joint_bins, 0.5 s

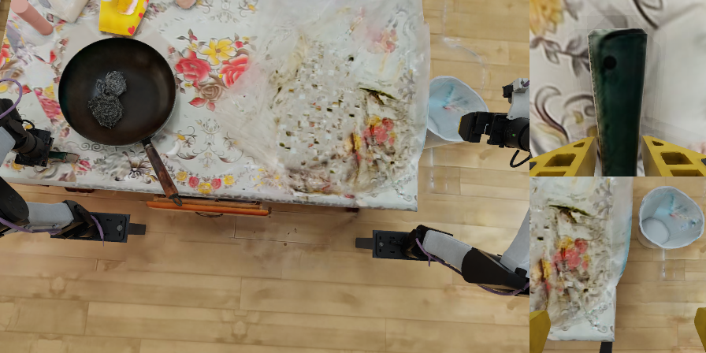R joints -12 77 98 -84 -5 -12, 271 -503 317, 46 0 -89, 2 -100 1, 94. L joints 33 87 42 -39 -8 -52, 198 611 25, 2 17 -99, 100 -10 0, 29. Camera -3 1 1036, 17 -3 -98, 6 -100 4

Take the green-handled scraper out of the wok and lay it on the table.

128 128 128 128 128 128 255 128 128 128 129 128 128 0
